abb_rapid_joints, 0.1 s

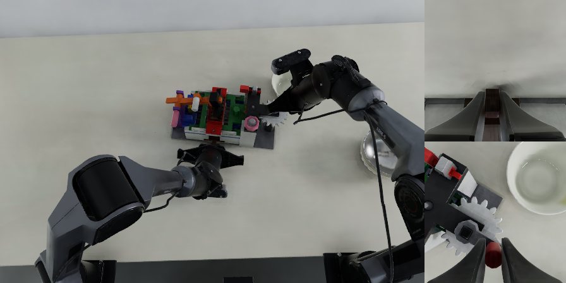R joints 18 99 -69 4 45 -7, 372 -179 147, 32 13 -94, 36 -93 -1, 14. L joints -57 120 -56 89 30 49, 313 9 16, 64 -9 -76, 14 99 0, 12. Camera -17 -1 830, 40 1 -92, -2 -100 -2
T_ROB_R: MoveAbsJ [18.0,98.8,-68.6,3.6,44.8,-6.8], vmax, fine, tool0;
T_ROB_R: g_MoveTo 14.0;
T_ROB_L: MoveAbsJ [-56.6,119.6,-55.8,88.9,29.7,49.2], vmax, fine, tool0;
T_ROB_L: g_MoveTo 11.8;

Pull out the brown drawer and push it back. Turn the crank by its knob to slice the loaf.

T_ROB_R: MoveAbsJ [20.8,95.7,-64.2,2.0,43.1,-3.1], vmax, fine, tool0;
T_ROB_R: g_MoveTo 0.0;
T_ROB_L: g_MoveTo 0.0;
